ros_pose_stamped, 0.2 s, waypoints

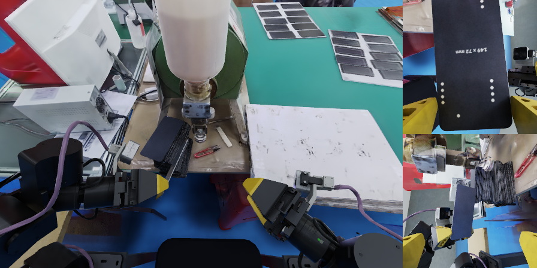R 148 -92 205, 68 70 -22, -2 -28 -96, 94. L 164 103 182, 21 -89 -41, -13 -44 89, 71. Camera 58 5 561, 54 2 -84, 2 -100 -1
right_pose: {position: {x: 0.1483, y: -0.0919, z: 0.2054}, orientation: {x: -0.749, y: 0.225, z: -0.284, w: 0.555}}
right_gripper: {position: 0.0944}
left_pose: {position: {x: 0.1637, y: 0.1032, z: 0.1821}, orientation: {x: 0.840, y: 0.001, z: 0.122, w: 0.529}}
left_gripper: {position: 0.0711}

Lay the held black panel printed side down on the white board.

right_pose: {position: {x: 0.1507, y: -0.0548, z: 0.2106}, orientation: {x: -0.662, y: 0.291, z: -0.302, w: 0.621}}
left_pose: {position: {x: 0.1590, y: 0.0619, z: 0.2037}, orientation: {x: 0.765, y: 0.035, z: 0.089, w: 0.637}}
left_gripper: {position: 0.0643}
